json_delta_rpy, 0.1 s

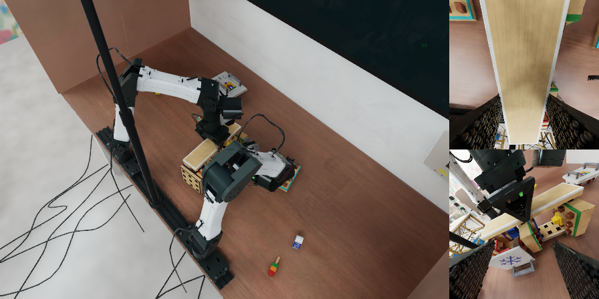R 261 -95 141, -8 94 -32, 91 -6 -41, 90. L 263 12 140, 0 -2 -100, 16 -99 2, 63. Camera -168 -549 1070, 38 44 -81, 76 -65 0

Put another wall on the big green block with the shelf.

{"right": {"grip": 1.00}, "left": {"position": {"x": 2.4, "y": 2.3, "z": 0.0}, "rotation": {"roll": 0.3, "pitch": -0.8, "yaw": 0.2}, "grip": 0.24}}
